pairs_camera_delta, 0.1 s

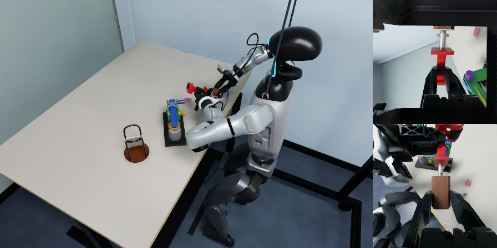R 136 -146 1110, -72 66 23, -36 -63 69, 34. L 45 -144 1065, -34 -64 69, -33 77 55, 14. Camera 843, 1 -69 -73

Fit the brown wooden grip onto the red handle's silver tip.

R: position x=-5 y=+1 z=-3 rotation rx=+0.0 ry=+0.2 rz=+0.0 grip=-34 | L: position x=+0 y=+0 z=+0 grip=-14
